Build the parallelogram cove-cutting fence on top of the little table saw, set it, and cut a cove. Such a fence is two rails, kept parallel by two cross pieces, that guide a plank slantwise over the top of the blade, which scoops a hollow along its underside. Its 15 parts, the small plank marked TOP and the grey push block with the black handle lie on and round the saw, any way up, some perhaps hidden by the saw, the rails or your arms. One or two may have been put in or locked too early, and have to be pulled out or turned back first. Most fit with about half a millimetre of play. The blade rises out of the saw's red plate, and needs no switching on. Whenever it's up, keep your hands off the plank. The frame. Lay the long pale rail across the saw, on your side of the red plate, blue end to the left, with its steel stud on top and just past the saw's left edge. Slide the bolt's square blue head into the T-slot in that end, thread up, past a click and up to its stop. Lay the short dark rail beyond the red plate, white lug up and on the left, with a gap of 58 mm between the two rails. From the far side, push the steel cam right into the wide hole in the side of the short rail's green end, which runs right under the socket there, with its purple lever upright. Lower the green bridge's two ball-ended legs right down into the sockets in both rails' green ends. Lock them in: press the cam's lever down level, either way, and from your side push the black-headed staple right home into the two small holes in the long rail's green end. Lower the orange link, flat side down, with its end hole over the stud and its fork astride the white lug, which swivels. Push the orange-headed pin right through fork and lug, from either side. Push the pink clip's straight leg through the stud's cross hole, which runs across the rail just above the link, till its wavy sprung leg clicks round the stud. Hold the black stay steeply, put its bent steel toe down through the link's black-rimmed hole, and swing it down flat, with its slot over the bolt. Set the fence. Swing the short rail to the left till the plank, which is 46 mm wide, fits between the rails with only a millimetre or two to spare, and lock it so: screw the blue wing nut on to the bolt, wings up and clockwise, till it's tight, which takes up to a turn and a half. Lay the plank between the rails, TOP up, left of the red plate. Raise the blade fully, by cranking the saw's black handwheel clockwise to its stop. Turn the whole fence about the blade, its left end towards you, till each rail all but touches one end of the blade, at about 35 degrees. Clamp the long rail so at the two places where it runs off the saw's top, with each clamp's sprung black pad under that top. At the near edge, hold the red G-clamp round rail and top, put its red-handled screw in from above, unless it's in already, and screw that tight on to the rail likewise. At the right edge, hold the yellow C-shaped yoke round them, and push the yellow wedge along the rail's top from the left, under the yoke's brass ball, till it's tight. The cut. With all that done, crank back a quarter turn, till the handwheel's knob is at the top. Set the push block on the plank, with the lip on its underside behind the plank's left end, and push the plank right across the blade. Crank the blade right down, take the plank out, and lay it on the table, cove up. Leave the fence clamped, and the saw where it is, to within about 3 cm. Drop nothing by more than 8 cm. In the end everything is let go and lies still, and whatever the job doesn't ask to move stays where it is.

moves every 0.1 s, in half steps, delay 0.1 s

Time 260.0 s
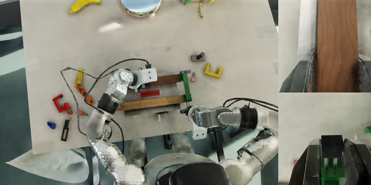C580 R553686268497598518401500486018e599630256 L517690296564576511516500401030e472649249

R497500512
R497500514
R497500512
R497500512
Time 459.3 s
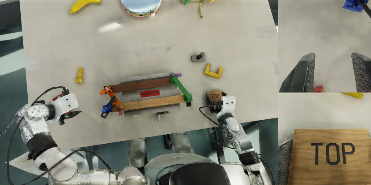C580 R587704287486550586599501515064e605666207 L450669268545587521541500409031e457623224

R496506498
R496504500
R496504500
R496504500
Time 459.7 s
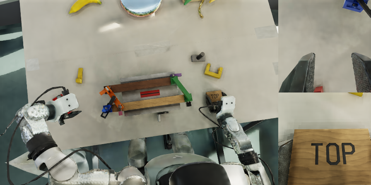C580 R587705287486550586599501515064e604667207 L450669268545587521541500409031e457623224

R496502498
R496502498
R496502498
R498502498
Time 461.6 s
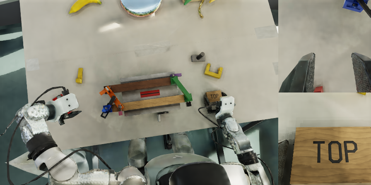C580 R586705287486550586599500516075e605666206 L450669268545587521541500409031e457623224

R504434466
R501426470
R500450482
R496474496
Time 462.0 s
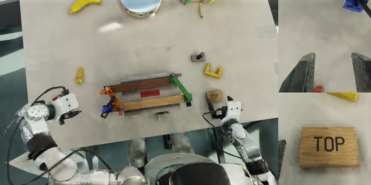C580 R587696281486550585599500517078e607660201 L450669268545587521541500409031e457623224

R498492500
hold
hold
Re483522492
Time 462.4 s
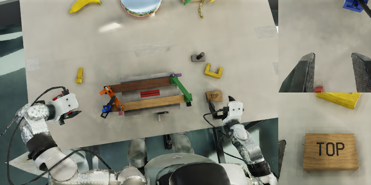C580 R587693281485549586599500517078e607659200 L450669268545587521541500409031e457623224

Re465546486
Re451560487
Re446558494
R504502498e440562498
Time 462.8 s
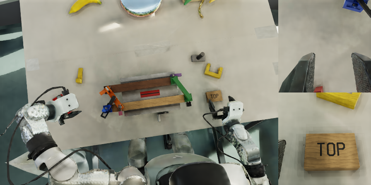C580 R587693281485549586599501516078e602665198 L450669268545587521541500409031e457623224

R504504498e431564505
R504504496e424562512
R502506496e422556516
R502506496
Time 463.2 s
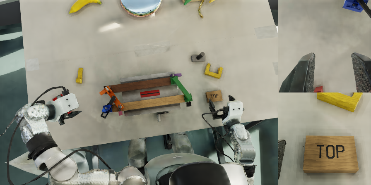C580 R587692282485548586598499518078e593674199 L450669268545587521541500409031e457623224

R502506496
R498504498
R494500499
R496500500
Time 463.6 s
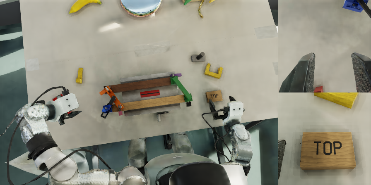C580 R587693281486549586599500516078e589677200 L450669268545587521541500409031e457623224

hold
hold
hold
hold
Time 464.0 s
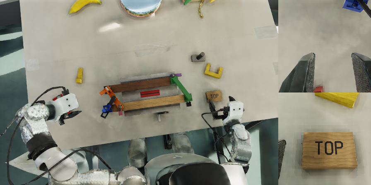C580 R587693281486549586599500516078e587678200 L450669268545587521541500409031e457623224

hold
hold
R498500500501488488500
R498500500505478476500
R498502502505468468500
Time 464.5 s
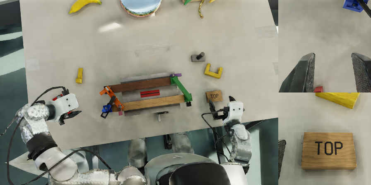C580 R587693281485549586598497520078e588677200 L450669268545587521541500409031e457623224

R496504504505468468500
R496502504505468468500
R496504502505468468500
R498504500506466466500
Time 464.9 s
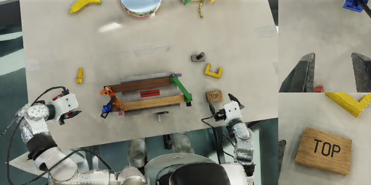C580 R587693281477550583590478538078e595673199 L450669268545587521541500409031e457623224

R500504500506466466500
R500502500506468466500
R500504500505468468500
R500504500505468468500
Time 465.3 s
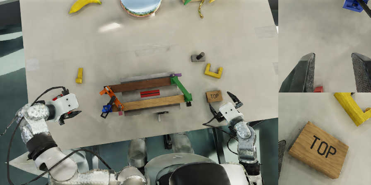C580 R586693282471553580574460554078e600669200 L450669268545587521541500409031e457623224

R502504500506468466500
R502504500506468466500
R502504500506468466500
R502504500504468466500
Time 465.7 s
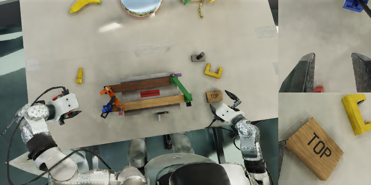C580 R586693282466556575552445565078e604665201 L450669268545587521541500409031e457623224

R504504500504468466500
R504504500506468466500
R504504502505468468500
R504502502506468466500
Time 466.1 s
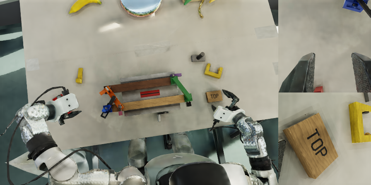C580 R586694282463561570526435571078e607661204 L450669268545587521541500409031e457623224

R506502503506470466500
R506502501506470466500
R506502503506468466500
R506502503506468466500
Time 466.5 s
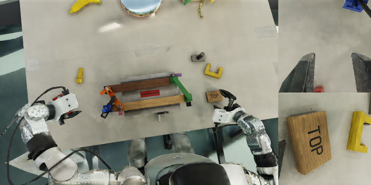C580 R585694282462567564498430571078e610658207 L450669268545587521541500409031e457623224

R506502503506468466500
R506502503507470469500
R508500505507470469500
R508500505508470467500
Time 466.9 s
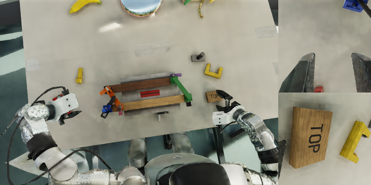C580 R585695282463572559470431566078e612654211 L450669268545587521541500409031e457623224

R508500505506470466500
R508500505506470466500
R508500505506470466500
R508500505508468467500
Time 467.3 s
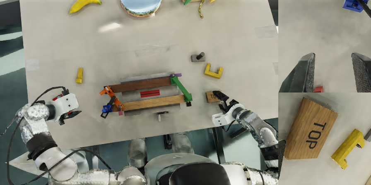C580 R585695282467577554445437555078e614650215 L450669268545587521541500409031e457623224

R508500505508468467500
R509498507508470467500
R509498507506470466500
R507498507505470468500
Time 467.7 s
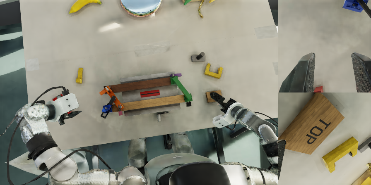C580 R585695282472581551423449539078e615647218 L450669268545587521541500409031e457623224

R508500505505468468500
R508500505508470467500
R508500505508470467500
R508498505508470467500
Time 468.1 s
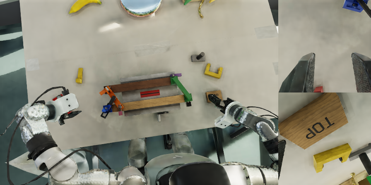C580 R585696282478584549409464521078e615644222 L450669268545587521541500409031e457623224

R510498505506468464500
R510498505506468464500
R509498507506470464500
R512500505506470466500
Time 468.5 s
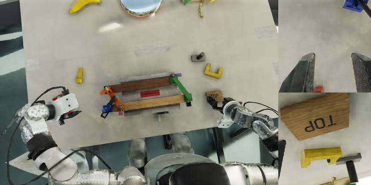C580 R584695283484586548402482500078e615641225 L450669268545587521541500409031e457623224

R513500505506470464500
R514500503505482476500
R512498505503492488500
R512498505
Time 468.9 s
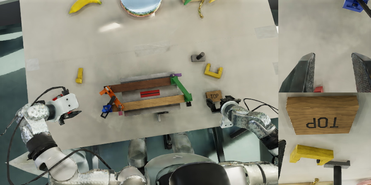C580 R584696282490587548401498484078e614641227 L450669268545587521541500409031e457623224

R509494507
R509494507
R509494509
R507494509
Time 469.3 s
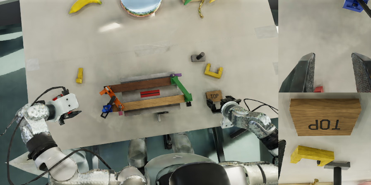C580 R585696282491587548401499483078e615640227 L450669268545587521541500409031e457623224

R505496507
R504498502
hold
hold
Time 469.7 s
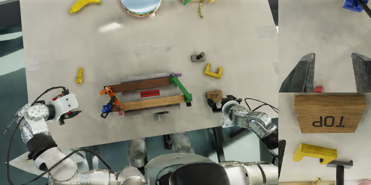C580 R586696283491587549401500484078e614640227 L450669268545587520541500409031e457623224

hold
hold
R499512506
R499522512
R499532512
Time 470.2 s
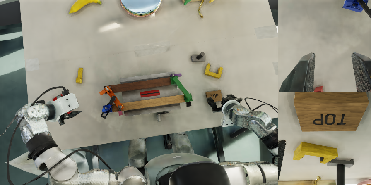C580 R586696284491586550401499484078e614641228 L450669268545587520541500409031e457623224

R501536506
R502528504
R500522502496500498500
R500520502
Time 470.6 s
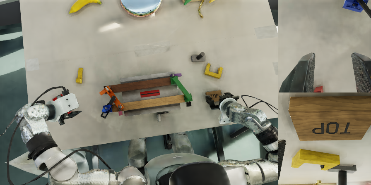C580 R586700286492586550401500484078e613646230 L450669268545587520541500409031e457623224

R498518502
R498518504
R496518504
R498516504
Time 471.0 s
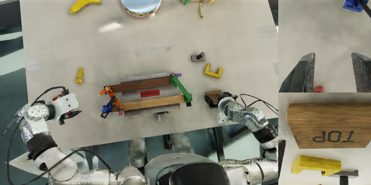C580 R586703288492587550401500485078e613649231 L450669268545587520541500409031e457623224

R498510500
R496506498
R494504497
R494502497
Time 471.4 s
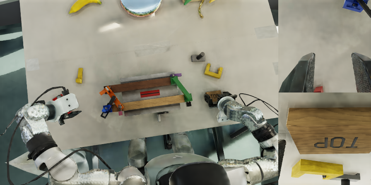C580 R586704288493587549401500485078e612650231 L450669268545587520541500409031e457623224

R494502497
R496502498
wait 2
R498500500500500500460
R498500500500500500460
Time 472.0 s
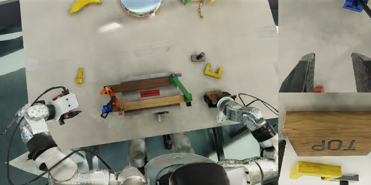C580 R585705288492587549401500484072e612650231 L450669268545587520541500409031e457623224

R500500500500500500460
R500500500500500500460
R500500500500500500460
R502500500500502500460
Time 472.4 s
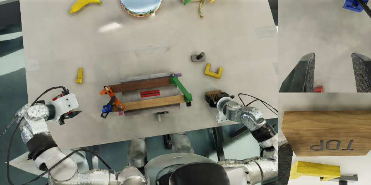C580 R585705288492587549401500484064e612650231 L450669268545587520541500409031e457623224

R500500500
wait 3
R491468505
R483438508
R458414516
R439412522
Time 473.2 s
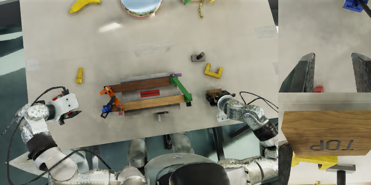C580 R583698290493586550401501484064e612648234 L450669268545587520541500409031e457623224

R429414523
R432424515492500501490
R434428515492502499490
R432430515492502499490
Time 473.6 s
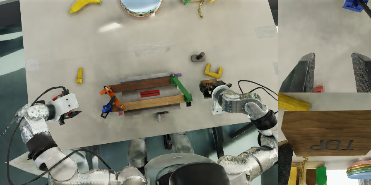C580 R570680296491585552401500483064e607645245 L450669268545587520541500409031e457623224

R430448511492502499490
R433466507492504499490
R437478503492504499490e459472542
R435484503e458470538
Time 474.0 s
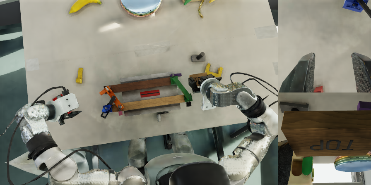C580 R556670298491586551402500482064e598643256 L450669268545587520541500409031e457623224

R430496498
R428504496
R428498500
R427496504e443478528
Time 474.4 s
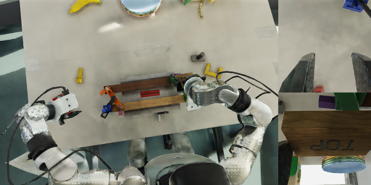C580 R543669297491587548402500482064e589640263 L450669268545587520541500409031e457623224

R429496504e443470524
R429498504
R424504500500504502490
R427500502
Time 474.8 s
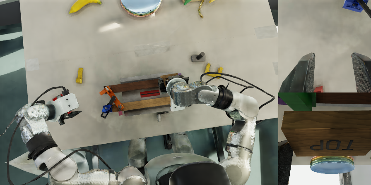C580 R529669296491587548402500482064e578637267 L450669268545587520541500409031e457623224

R432502499504506500490e437476507
R430506494504504500490e435472503
R433512489
R434522479
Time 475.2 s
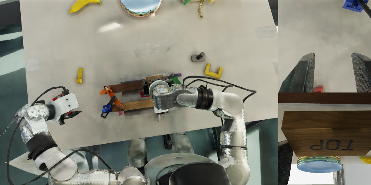C580 R515670294492587549402501482064e566635268 L450669268545587520541500409031e457623224

R438522477
R444518480504504500490e443486488
R464508494506506501490e463476490
R473508493504506500490
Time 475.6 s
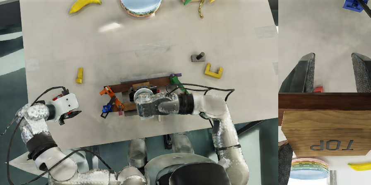C580 R504675289491587548402500482064e555635267 L450669268545587520541500409031e457623224

R475514489
R471510487
R476506495e475484489
R480504498e477478489
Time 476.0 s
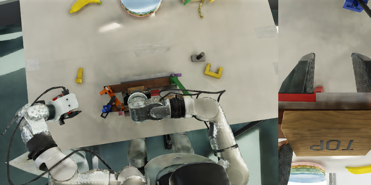C580 R499678286492587548401501483064e550634265 L450669268545587520541500409031e457623224

R486502498
R488506497
R486502498
R486500498
